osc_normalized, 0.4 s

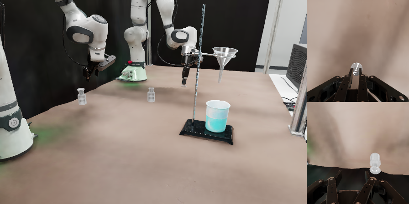R -24 -6 150, -44 27 -86, -13 -96 -23, 66. L 419 353 77, 1 -41 -91, 36 -85 39, 19. Camera 712 -914 430, -35 87 -36, 93 37 0

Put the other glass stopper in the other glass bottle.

[0.424, 0.331, 0.206, 0.384, -0.080, 0.032, -0.50, -0.045, -0.098, 0.251, -0.468, -0.008, -0.006, 0.99]
